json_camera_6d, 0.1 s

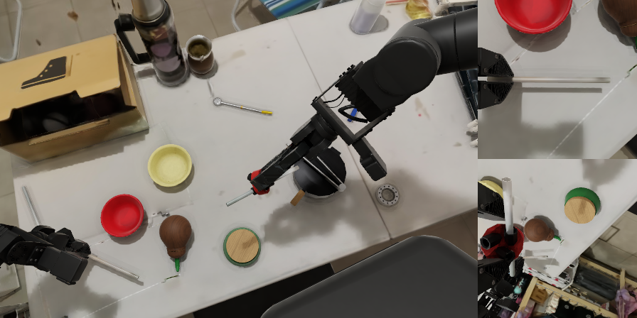R 43 42 635, -65 59 48, -35 33 -88, 48. L -372 226 773, 15 36 92, -38 88 -28, 7. Camera 862, 0 -31 -95
{"right": {"position": [0.043, 0.042, 0.635], "rotation": [0.673, 0.740, 0.005, -0.353, 0.327, -0.876], "gripper": 0.048}, "left": {"position": [-0.372, 0.226, 0.773], "rotation": [0.913, 0.309, -0.267, -0.380, 0.882, -0.280], "gripper": 0.007}}

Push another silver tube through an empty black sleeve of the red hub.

{"right": {"position": [0.062, 0.030, 0.644], "rotation": [0.724, 0.689, 0.045, -0.345, 0.417, -0.841], "gripper": 0.002}, "left": {"position": [-0.372, 0.225, 0.773], "rotation": [0.913, 0.309, -0.266, -0.380, 0.882, -0.280], "gripper": 0.000}}
